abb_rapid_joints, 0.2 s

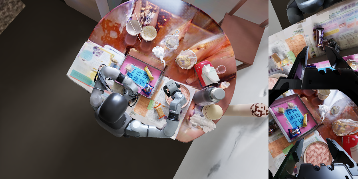R joints -79 -78 47 7 42 37 62, 349 -176 194, 36 51 -78, 89 -44 12, 63. L joints -102 35 -95 -12 -9 -21 -71, 143 -7 80, -31 -4 -95, 23 97 -11, 46. Camera 87 -80 1320, 10 7 -99, 56 -83 0
T_ROB_R: MoveAbsJ [-79.0,-78.0,47.0,6.9,42.3,37.4,62.5], vmax, fine, tool0;
T_ROB_R: g_MoveTo 62.6;
T_ROB_L: MoveAbsJ [-102.1,34.8,-94.5,-11.9,-9.1,-20.9,-71.2], vmax, fine, tool0;
T_ROB_L: g_MoveTo 45.6;

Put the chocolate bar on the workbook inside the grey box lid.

T_ROB_R: g_MoveTo 63.3;
T_ROB_L: MoveAbsJ [-104.4,30.8,-99.1,-12.5,-12.9,-15.8,-73.0], vmax, fine, tool0;
T_ROB_L: g_MoveTo 45.0;
